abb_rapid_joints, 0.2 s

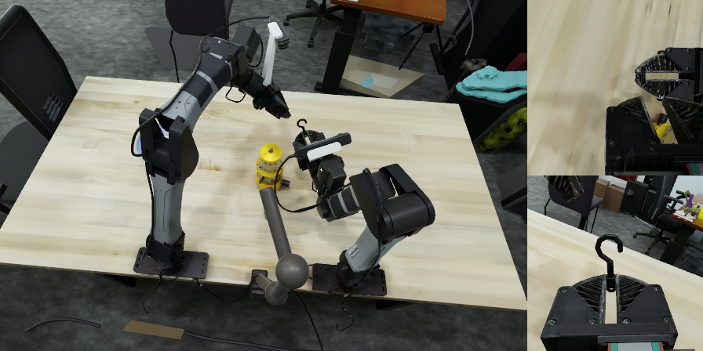R joints 23 95 18 73 6 -15, 393 -101 148, 95 30 -6, 30 -91 27, 11. L joints -21 118 121 -68 43 40, 403 -38 237, 5 -74 -67, -94 -25 21, 25. Camera -170 -8 846, 50 3 -87, 9 -100 2
T_ROB_R: MoveAbsJ [22.7,94.9,18.4,72.5,5.6,-15.5], vmax, fine, tool0;
T_ROB_R: g_MoveTo 10.9;
T_ROB_L: MoveAbsJ [-20.5,118.4,121.4,-68.5,42.9,40.0], vmax, fine, tool0;
T_ROB_L: g_MoveTo 25.2;

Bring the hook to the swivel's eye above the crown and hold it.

T_ROB_R: MoveAbsJ [23.2,93.7,18.9,72.2,5.6,-16.5], vmax, fine, tool0;
T_ROB_R: g_MoveTo 6.7;
T_ROB_L: g_MoveTo 24.0;
